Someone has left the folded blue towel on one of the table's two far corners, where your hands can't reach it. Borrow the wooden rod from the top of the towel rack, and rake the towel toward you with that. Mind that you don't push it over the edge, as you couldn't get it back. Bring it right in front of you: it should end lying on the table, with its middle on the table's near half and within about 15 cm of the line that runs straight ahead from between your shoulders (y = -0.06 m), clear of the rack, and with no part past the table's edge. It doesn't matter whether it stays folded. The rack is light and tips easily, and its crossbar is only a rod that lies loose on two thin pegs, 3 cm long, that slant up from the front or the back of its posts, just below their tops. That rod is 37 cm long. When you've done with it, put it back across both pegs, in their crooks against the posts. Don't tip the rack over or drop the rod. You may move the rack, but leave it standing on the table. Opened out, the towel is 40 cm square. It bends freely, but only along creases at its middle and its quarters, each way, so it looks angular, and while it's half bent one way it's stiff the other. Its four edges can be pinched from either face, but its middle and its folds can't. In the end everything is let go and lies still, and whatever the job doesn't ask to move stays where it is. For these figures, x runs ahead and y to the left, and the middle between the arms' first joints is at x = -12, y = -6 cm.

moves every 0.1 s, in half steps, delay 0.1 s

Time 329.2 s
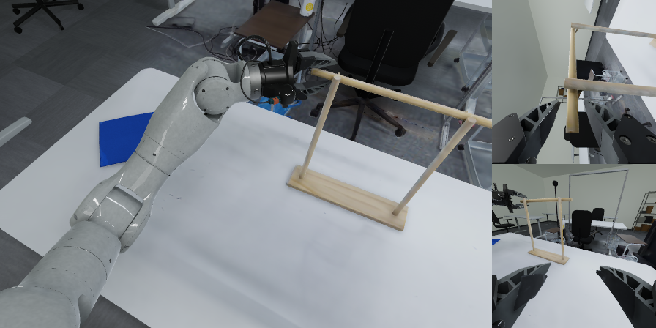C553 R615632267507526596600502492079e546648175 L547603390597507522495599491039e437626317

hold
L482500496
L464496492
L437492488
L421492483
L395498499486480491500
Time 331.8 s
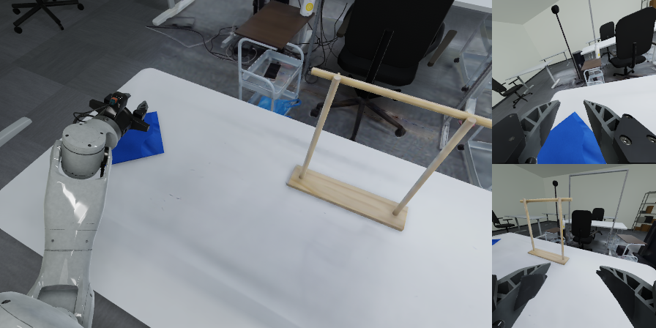C553 R615632267507526596600502492079e546648175 L423644414514532594591533475039e414651279

L395570503472462476500
L400576499470462477500
L402576495470462477500
L411584490471460475500
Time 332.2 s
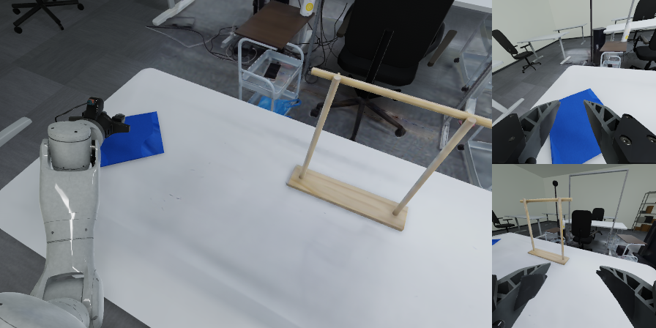C553 R615632267507526596600502492079e546648175 L399661414493553585599514499039e419650285

L414588487471458475500e537486548
L435584484473464478500
L451576485476470481500
L473558492486484487500
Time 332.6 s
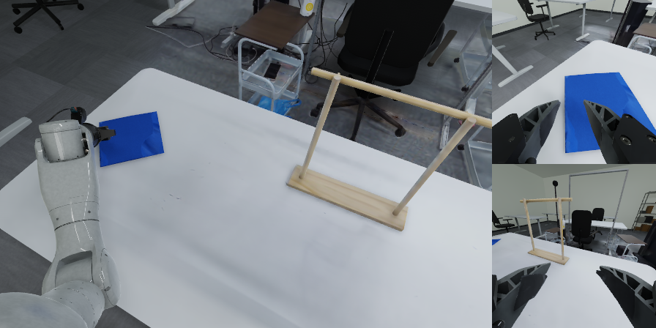C553 R615632267507526596600502492079e546648175 L385676411482568571598503521039e423648292

L487544498495494494500
L496522500
L498506501
hold
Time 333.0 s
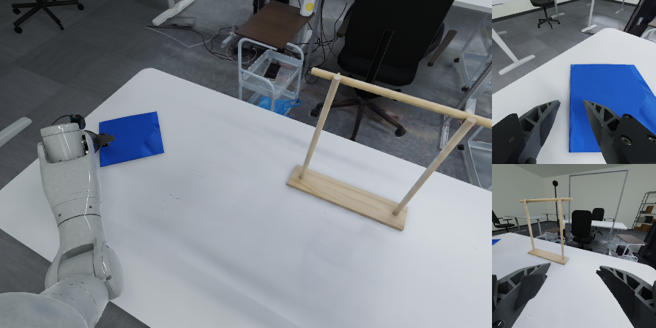C553 R615632267507526596600502492079e546648175 L383683411481572567597501526039e425646294

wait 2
L498520501
L496542500
L498546496
L503538496
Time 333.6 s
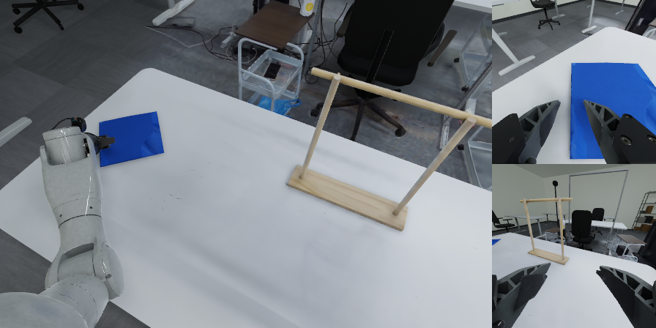C553 R615632267507526596600502492079e546648175 L382687411481571568596501526039e425646294

L502520499
L504510498
hold
hold
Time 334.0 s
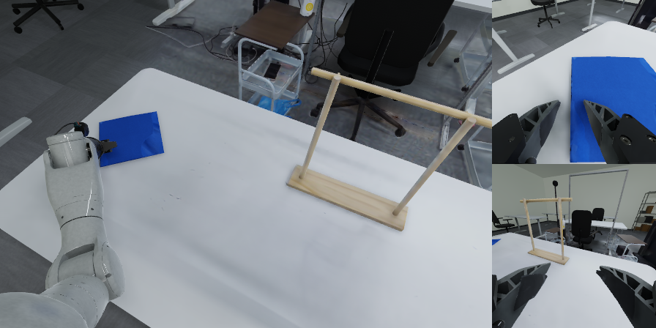C553 R615632267507526596600502492079e546648175 L382691411481572567596501526039e425647294

hold
L503502501501498497461
L502500499501498497461
L501500502500500500475
L500500500500500500491
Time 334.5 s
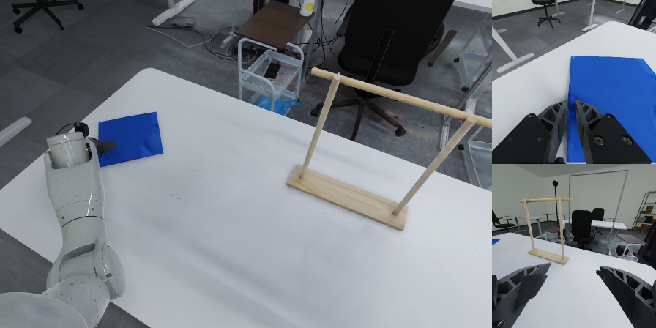C553 R615632267507526596600502492079e546648175 L382691411481572567596500527009e425647294

L500500500500500500491
L500500500500500500491
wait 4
L518496486500506500491
L534492475500512500491
L567496451498522501491
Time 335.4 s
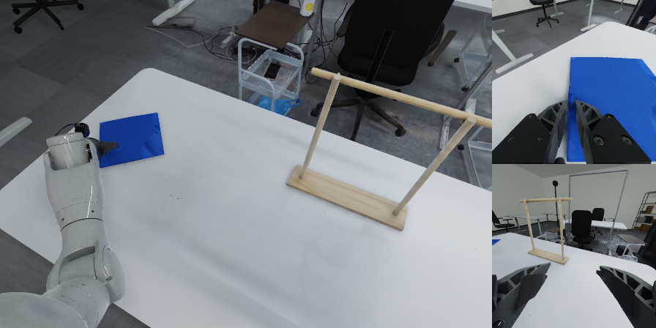C553 R615632267507526596600502492079e546648175 L384690409483572568597500524009e425648292

L588500435498528501491
L598504428498532501491
L598502428500532500491
L599502430501532502491
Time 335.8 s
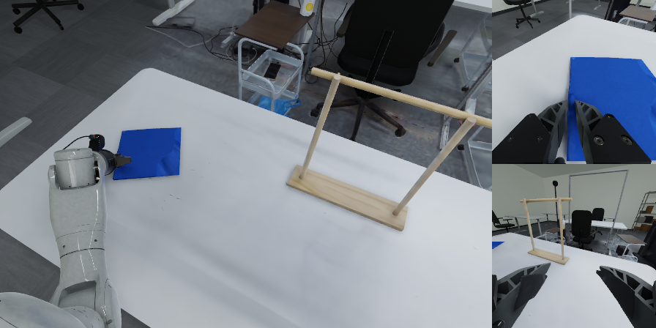C553 R615632267507526596600502492079e546648175 L404690396499572570600499502009e424655275

L600504429499532503491
L603502430498530501491
L604502432498530501491
L605502433498532501491
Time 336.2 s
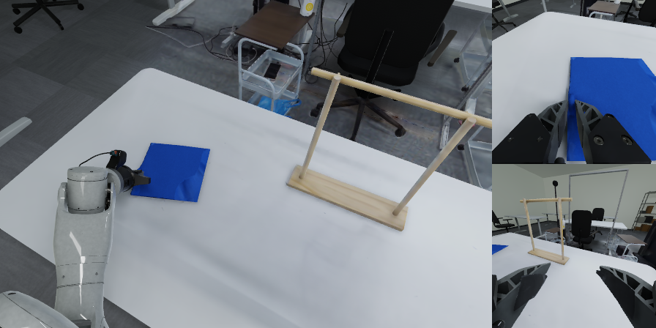C553 R615632267507526596600502492079e546648175 L422690384511572568599500483009e423657262

L604502432498532501491
L605502433498530501491e505500450
L608502434500530500491e510500454
L609500436499530498491
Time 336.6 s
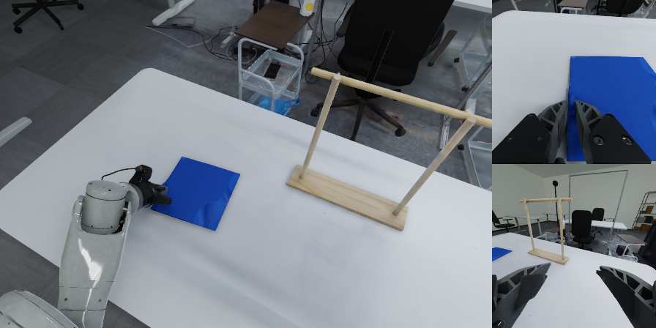C553 R615632267507526596600502492079e546648175 L442690371525573564593501463009e422657252

L606502435498530501491
L606500435498528501491
L608500434499528498491
L609502436499530498491
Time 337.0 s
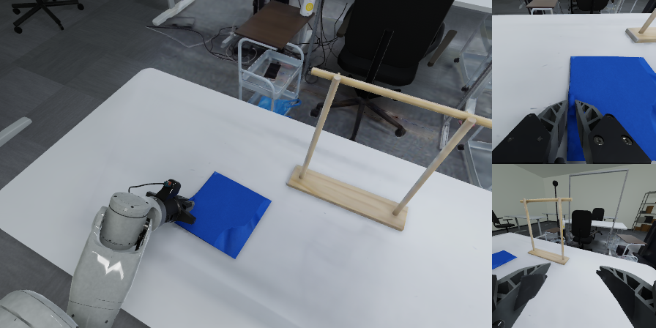C553 R615632267507526596600502492079e546648175 L466690357539573556582500443009e421656246

L609502436498530501491
L609500436498528501491e515502490
L609498436500528500491e520504492
L611498437499528498491
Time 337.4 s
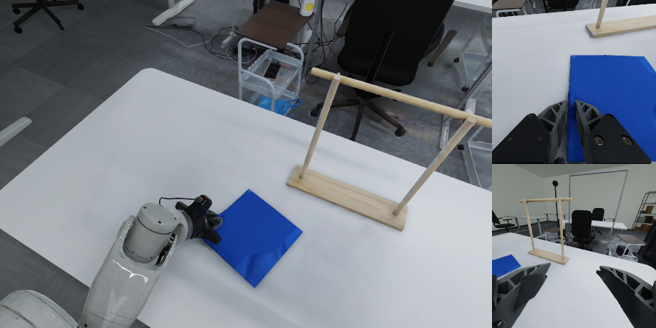C553 R615632267507526596600502492079e546648175 L484690346547574548571500430009e422656244

L610498438500528500491
L595498445500524500491
L580498454500520500491
L552504470500514500491e526504498
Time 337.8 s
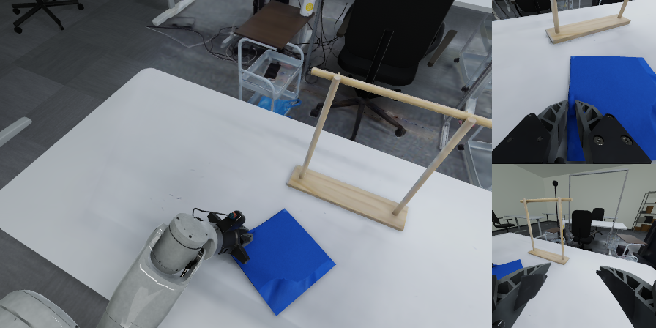C553 R615632267507526596600502492079e546648175 L506690333555574538556500417009e425657245

L536508479500510500491e528504492
L518506491
L507502496
hold
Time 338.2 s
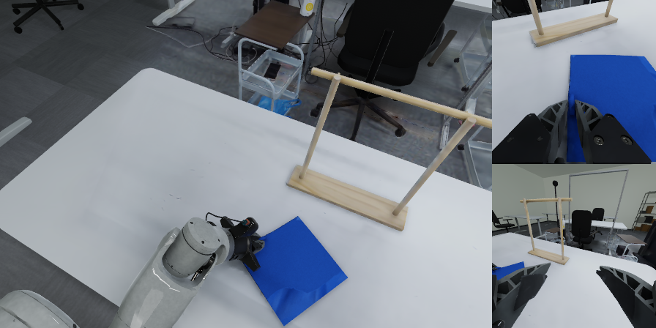C553 R615632267507526596600502492079e546648175 L510691331557574536553500415009e428658244

hold
L502500499500500500531
L502500499500500500531
L500500500500500500524
L500500500500500500506
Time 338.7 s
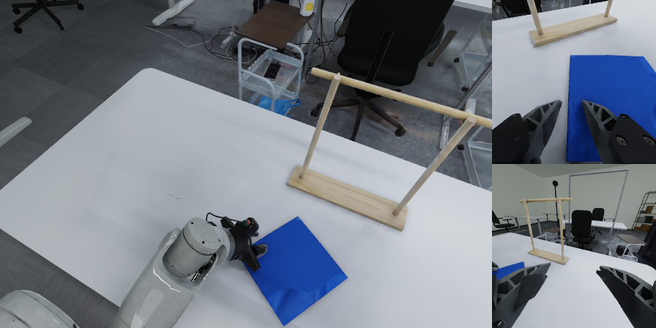C553 R615632267507526596600502492079e546648175 L510691331557574536553500415036e428658244

hold
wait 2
L500478500503500496500
L501454502506500490500
L501424502509500484500
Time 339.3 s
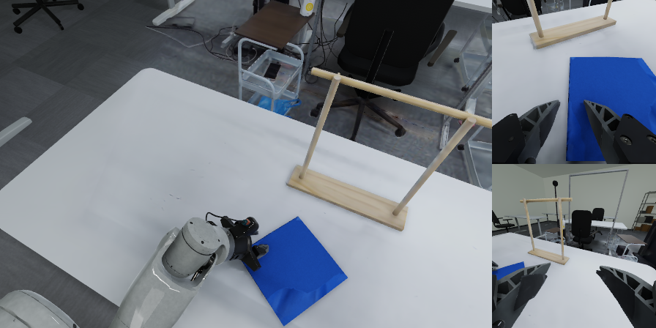C553 R615632267507526596600502492079e546648175 L510688331558573536553500415039e428658244

L498408501512500480500e511496469
L498438501509500486500e514496475
L496480502
hold
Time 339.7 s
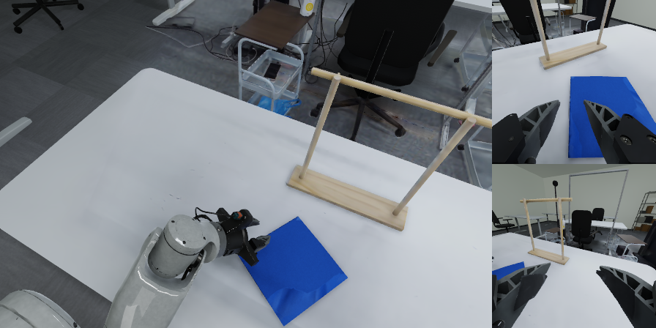C553 R615632267507526596600502492079e546648175 L510675331565564540552500415039e429657240

hold
hold
hold
hold
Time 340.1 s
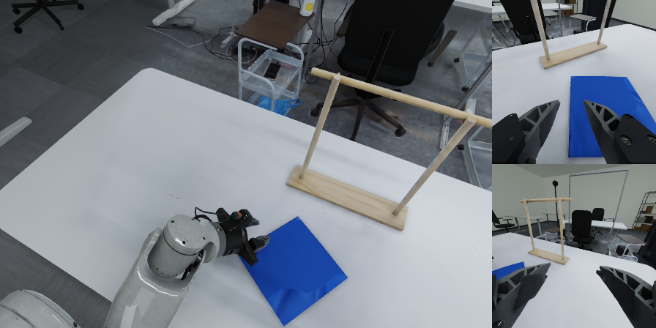C553 R615632267507526596600502492079e546648175 L510675331565564540553500415039e429657240

hold
hold
hold
hold
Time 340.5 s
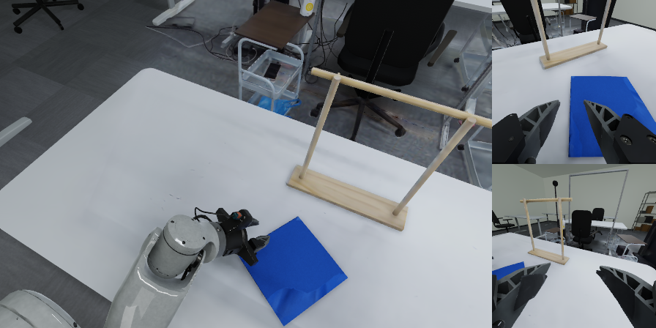C553 R615632267507526596600502492079e546648175 L510675331565564540553500415039e429657240

hold
hold
hold
hold
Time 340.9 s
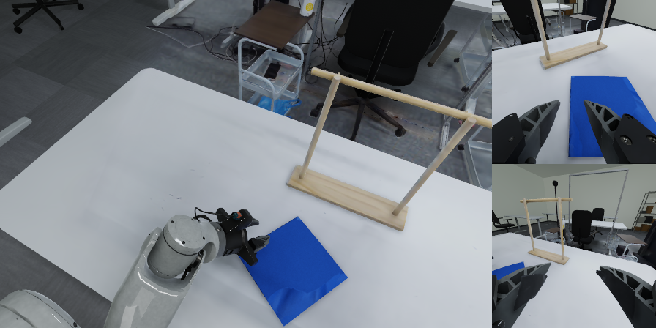C553 R615632267507526596600502492079e546648175 L510675331565564540553500415039e429657240

done
